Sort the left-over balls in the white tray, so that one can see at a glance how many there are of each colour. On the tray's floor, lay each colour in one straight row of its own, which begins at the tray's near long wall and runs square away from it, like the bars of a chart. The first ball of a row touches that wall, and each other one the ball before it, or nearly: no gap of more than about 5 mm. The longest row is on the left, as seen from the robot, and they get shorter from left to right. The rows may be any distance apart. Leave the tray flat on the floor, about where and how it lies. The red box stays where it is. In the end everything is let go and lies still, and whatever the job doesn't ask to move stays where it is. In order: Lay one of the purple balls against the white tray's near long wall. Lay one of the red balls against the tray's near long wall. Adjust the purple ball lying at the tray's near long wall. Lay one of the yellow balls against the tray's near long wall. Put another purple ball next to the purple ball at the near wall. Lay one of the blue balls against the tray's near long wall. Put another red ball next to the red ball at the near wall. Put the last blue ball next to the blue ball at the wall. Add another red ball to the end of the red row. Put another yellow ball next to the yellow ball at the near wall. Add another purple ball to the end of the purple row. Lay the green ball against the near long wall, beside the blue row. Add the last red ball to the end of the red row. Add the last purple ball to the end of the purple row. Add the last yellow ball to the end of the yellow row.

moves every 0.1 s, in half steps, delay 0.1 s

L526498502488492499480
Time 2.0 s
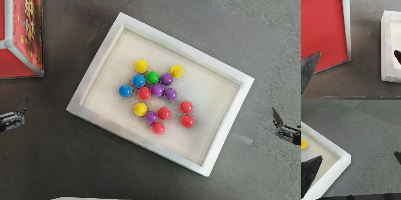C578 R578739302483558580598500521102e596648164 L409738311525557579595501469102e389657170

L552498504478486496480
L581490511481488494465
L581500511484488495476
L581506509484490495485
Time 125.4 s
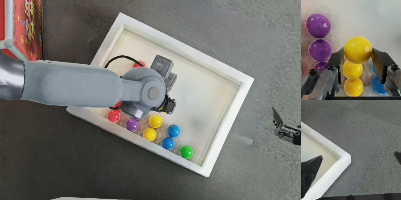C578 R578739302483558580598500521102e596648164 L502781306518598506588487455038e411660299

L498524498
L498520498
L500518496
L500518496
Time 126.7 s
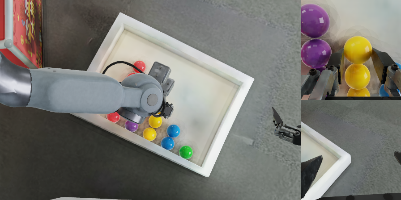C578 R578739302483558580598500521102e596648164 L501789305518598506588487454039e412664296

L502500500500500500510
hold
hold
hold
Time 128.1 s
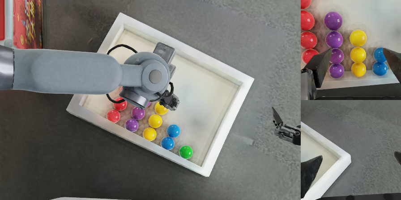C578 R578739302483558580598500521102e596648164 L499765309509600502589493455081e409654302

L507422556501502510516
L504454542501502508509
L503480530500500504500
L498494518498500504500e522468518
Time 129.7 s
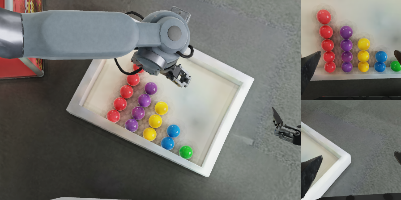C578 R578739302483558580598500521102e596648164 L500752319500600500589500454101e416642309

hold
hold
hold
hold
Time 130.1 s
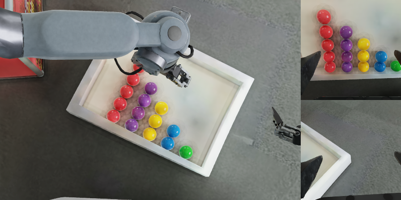C578 R578739302483558580598500521102e596648164 L500751319500600500589500454101e416642309

done
